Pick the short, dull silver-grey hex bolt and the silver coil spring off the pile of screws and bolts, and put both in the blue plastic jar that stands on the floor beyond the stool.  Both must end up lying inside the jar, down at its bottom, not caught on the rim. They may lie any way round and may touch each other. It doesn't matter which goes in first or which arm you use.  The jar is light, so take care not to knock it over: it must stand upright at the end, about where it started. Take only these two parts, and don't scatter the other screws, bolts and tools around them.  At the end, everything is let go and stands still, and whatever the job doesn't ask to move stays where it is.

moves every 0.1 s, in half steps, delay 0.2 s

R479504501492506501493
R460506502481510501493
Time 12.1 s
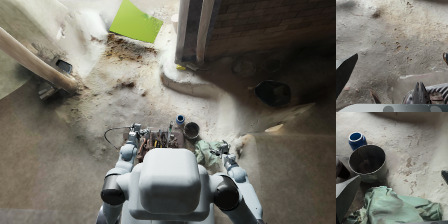C569 R587827316480559578597500525102e606737182 L455830352517560578597501478101e428772204

R433500508476512505484
R423498511476516505487
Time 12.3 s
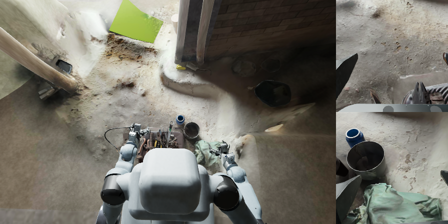C569 R586829316483564575598501522098e606738182 L455830352517560578597501478101e428772204

R442494511486510503491
R440494511484508504487e491542527
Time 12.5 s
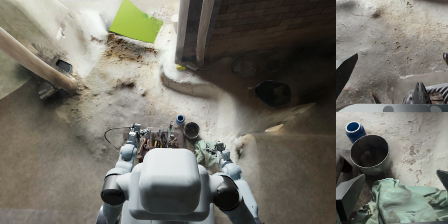C569 R580830316486571569599503516089e604741183 L455830352517560578597501478101e428772204

R436506506475514503489e481564541
R443496513486508503492
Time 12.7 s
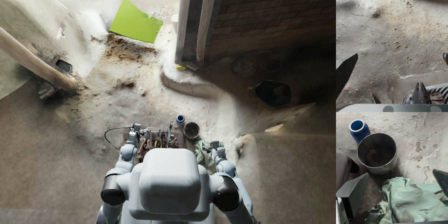C569 R574830316489575565599505512083e601746185 L455830352517560578597501478101e428772204

R443496513484510504486
R438506506473516501488e598522628
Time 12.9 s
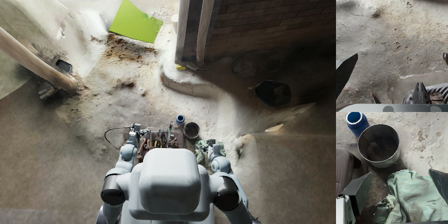C569 R568831317491580559600506507075e600752189 L455830352517560578597501478101e428772204

R447500507483506500492e578514608
R446500509483506500487e532534599
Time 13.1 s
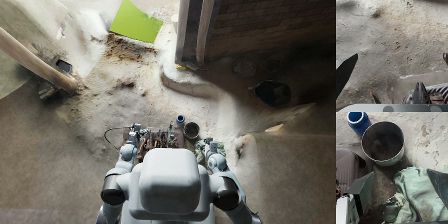C569 R563832317493584553600509499067e604755195 L455830352517560578597501478101e428772204

R435508503473512501488
R449500512484506502492
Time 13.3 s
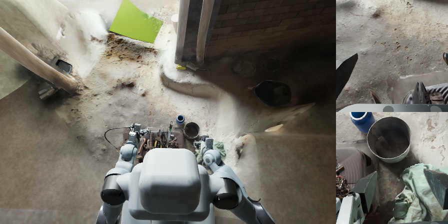C569 R558832317495588547600508496061e611758207 L455830352517560578597501478101e428772204

R450502514484508502487e472548574
R441512502473516501488e446564586
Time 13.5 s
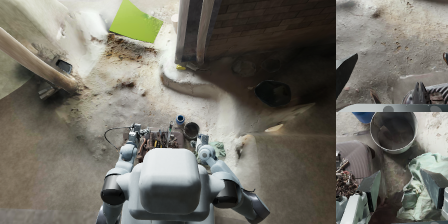C569 R552832318496592540599509491053e610763216 L455830352517560578597501478101e428772204

R451502512485510501492
R453506511484510502486
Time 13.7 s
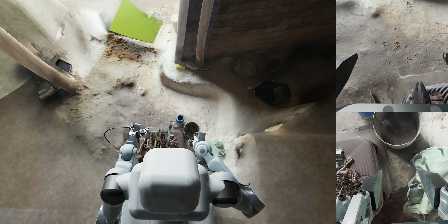C569 R547833317497595532599508486046e606768223 L455830352517560578597501478101e428772204

R443516502471516502488e552472688
R433518508469518503479e599420762
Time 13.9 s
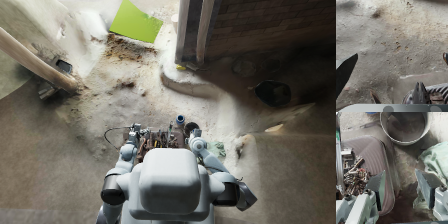C569 R542833318498597526598507482039e602773231 L455830352517560578597501478101e428772204

R473524512469516490485e564410738
R472530517478512493491
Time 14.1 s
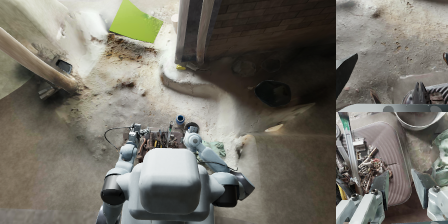C569 R532835317494599515596510474029e604772247 L455830352517560578597501478101e428772204

R466534512486508497500
R470532498487506499500e475498548
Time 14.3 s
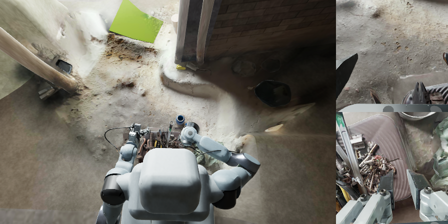C569 R529837319497600505595505468018e609764268 L455830352517560578597501478101e428772204

R481530501491506499500e489488545
R491528505495504498500
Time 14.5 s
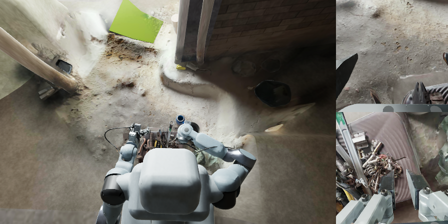C569 R525840319497600499594503466017e606764274 L455830352517560578597501478101e428772204

R491526499
R491520499496502500500e498484530
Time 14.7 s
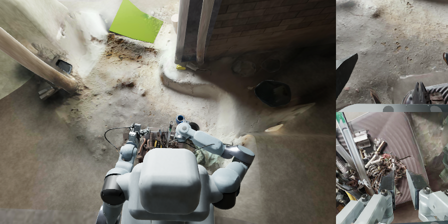C569 R523843319497600497593501464017e605764278 L455830352517560578597501478101e428772204

R493516498e505474537
R500514506497502499500
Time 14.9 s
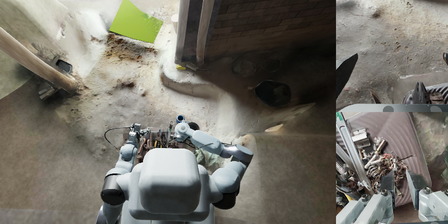C569 R522845318497600495593501464017e604763280 L455830352517560578597501478101e428772204

R501514502
R496514500e499484526
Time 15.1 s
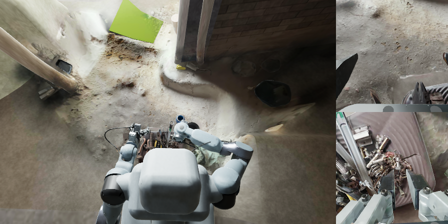C569 R521847319497600494593501463017e604761283 L455830352517560578597501478101e428772204

R493512498498502501500e499478532
R501508504
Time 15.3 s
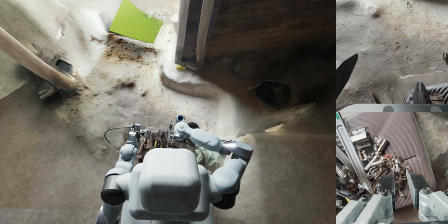C569 R521848319497600493593500462017e604761284 L455830352517560578597501478101e428772204

R506504504
hold
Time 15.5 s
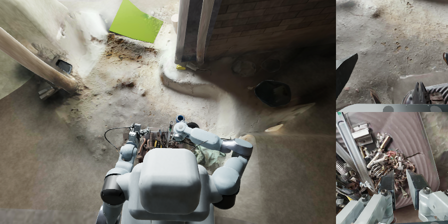C569 R520849318496600493592501462017e604759287 L455830352517560578597501478101e428772204

hold
hold
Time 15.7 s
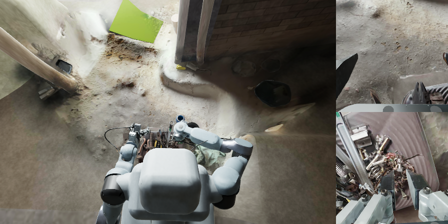C569 R520849319497600493592500462017e604758287 L455830352517560578597501478101e428772204

R502506499
R502512499
R502514499e501486519
R501514497e500482523
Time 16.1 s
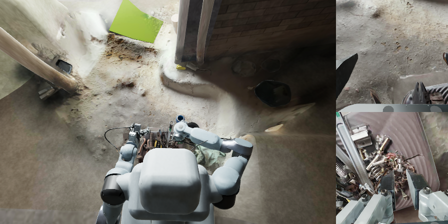C569 R520850319497600493592500461017e604758287 L455830352517560578597501478101e428772204

R505514502
R506512500
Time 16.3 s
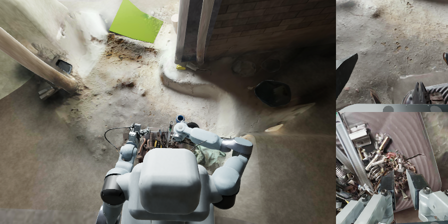C569 R520851318496600493592501461017e604757289 L455830352517560578597501478101e428772204

R504512499
R502514499e498488518
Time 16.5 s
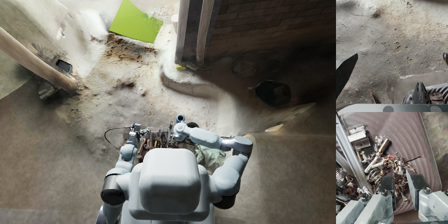C569 R520852319497600493592500461017e604756290 L455830352517560578597501478101e428772204

R501516497e498484522
R504514500
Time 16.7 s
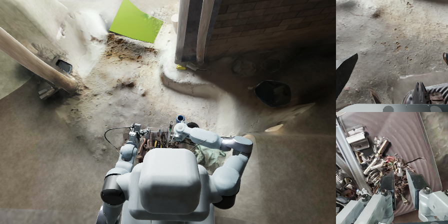C569 R520853318496600493592500461017e604756290 L455830352517560578597501478101e428772204

R502514499
R497512499
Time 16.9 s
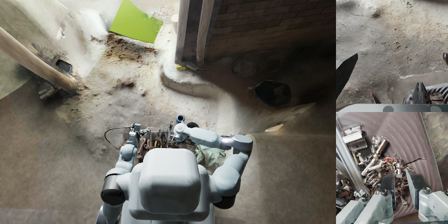C569 R521855318497600493592500461017e604754292 L455830352517560578597501478101e428772204

R497512499
R497514499e494494513
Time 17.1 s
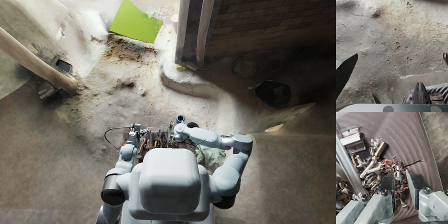C569 R521856318497600493592500461017e604754292 L455830352517560578597501478101e428772204

R499512496e495490515
R500508500
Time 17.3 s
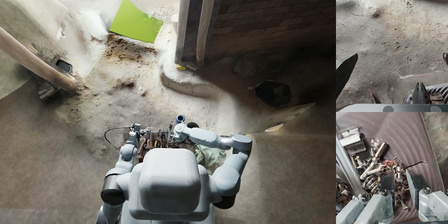C569 R520857318497600493592500461017e603754292 L455830352517560578597501478101e428772204

R498508501
R497510499
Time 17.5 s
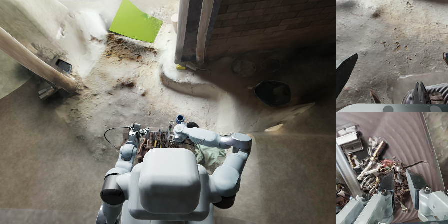C569 R521858318497600493592500461017e603754294 L455830352517560578597501478101e428772204

R497510499
R499510498
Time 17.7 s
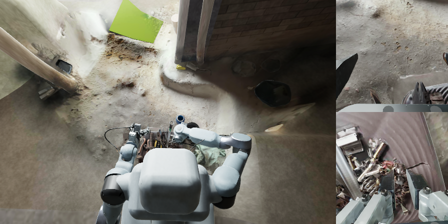C569 R520859318497600493592500461017e603754294 L455830352517560578597501478101e428772204

R500500500
hold
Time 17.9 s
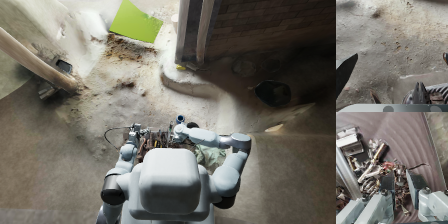C569 R520859318497600493592500461016e603754294 L455830352517560578597501478101e428772204

hold
hold
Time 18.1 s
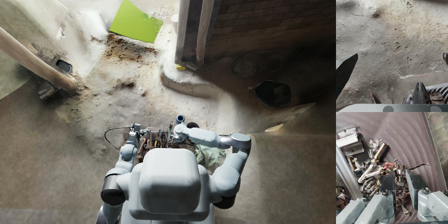C569 R520859318497600493592500461016e603754294 L455830352517560578597501478101e428772204

R500500500500500500484
R500500500500500500484
R500500500500500500492
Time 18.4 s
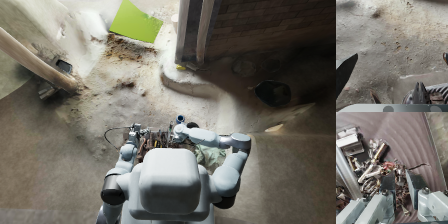C569 R520859318497600493592500461013e603754294 L455830352517560578597501478101e428772204

hold
hold
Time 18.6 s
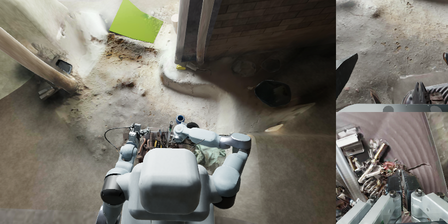C569 R520859318497600493592500461005e603754294 L455830352517560578597501478101e428772204

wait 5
R499474498
R499450498
R500430528
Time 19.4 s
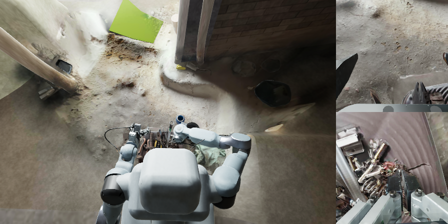C569 R521859318497600492592500461005e603753294 L455830352517560578597501478101e428772204

R504424552505500502496
R510452573508500504496
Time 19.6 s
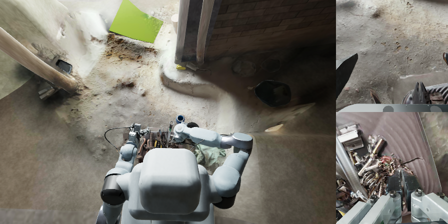C569 R521854318497600492592499461005e604752294 L455830352517560578597501478101e428772204

R511484575506498504496
R517500575505500502496
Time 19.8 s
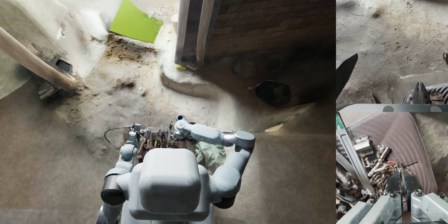C569 R522847324496600494592501461005e606749296 L455830352517560578597501478101e428772204

R512498555
R507498555503502503496
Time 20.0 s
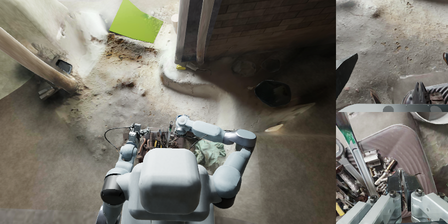C569 R523846331495600495593503462005e606747297 L455830352517560578597501478101e428772204

R506498564504500505496
R516498577505502502496
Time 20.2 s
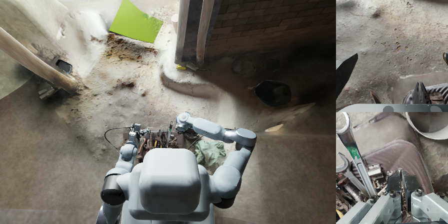C569 R524846336495600496592504462005e606746298 L455830352517560578597501478101e428772204

R510498556
R509498554505500502496
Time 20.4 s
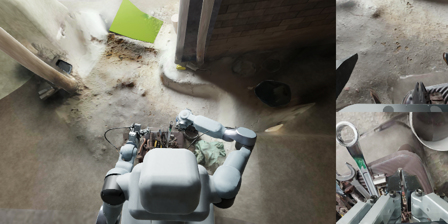C569 R526846342493600498592505462005e605746299 L455830352517560578597501478101e428772204

R509498565506500504496
R516498577505500502496
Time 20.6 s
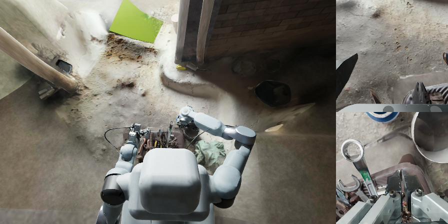C569 R527846348493600499592506462005e604745301 L455830352517560578597501478101e428772204

R510498556
R509508554505502502496e482510504
